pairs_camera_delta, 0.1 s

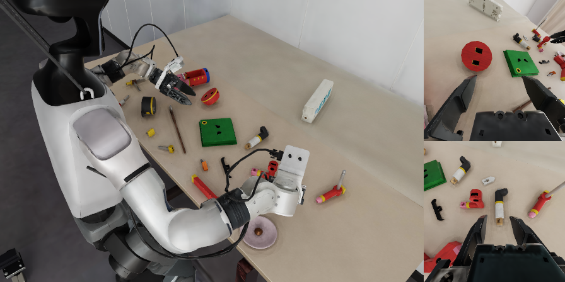R 172 104 734, 25 4 97, 93 27 -25, 42. L -66 -133 982, 84 52 16, -10 44 -89, 81. Camera 624, 0 -73 -69

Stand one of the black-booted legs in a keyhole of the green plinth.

R: position x=+4 y=+0 z=-1 rotation rx=-0.8 ry=+0.5 rz=+0.2 grip=-1 | L: position x=+5 y=-2 z=+1 rotation rx=-0.2 ry=+0.0 rz=-0.1
